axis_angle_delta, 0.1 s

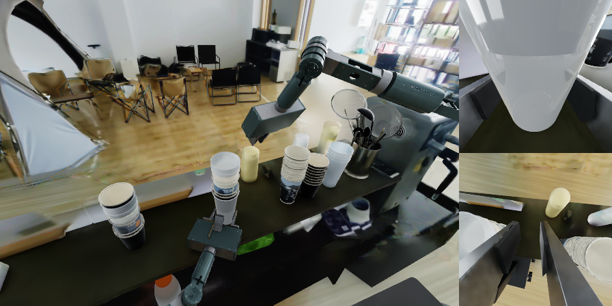R 614 -293 301, 49 12 -86, 21 -98 -1, 22. L 585 -181 35, 81 -58 -7, -58 -81 0, 62. Base. Head -20 35. Camera 99 -19 654, 77 -28 -57, -33 -94 1

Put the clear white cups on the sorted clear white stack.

right position: -1.5 5.7 0.8; rotation: -0.19 -0.08 0.98 3.3; gripper: 2.2
left position: 0.0 0.0 0.0; gripper: 5.9
head: 0.1 -0.1
